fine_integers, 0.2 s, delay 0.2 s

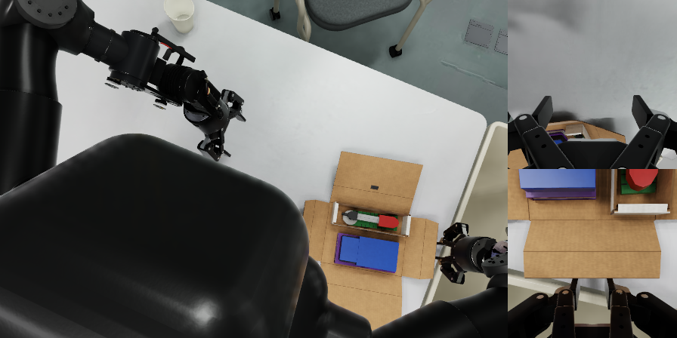R 253 -479 39, -4 11 -99, 96 27 -1, 31. L 271 82 141, 2 -39 -92, 100 5 0, 87. Camera 89 -55 1047, 15 7 -99, 44 -90 0
25334,-47923,3914,-18343,-24224,-1004,3095,27134,8209,14136,19471,20513,-3912,8654

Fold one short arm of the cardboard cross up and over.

24606,-44277,7139,-18642,-24514,-739,3041,27157,8197,14140,19482,20511,-3918,8740
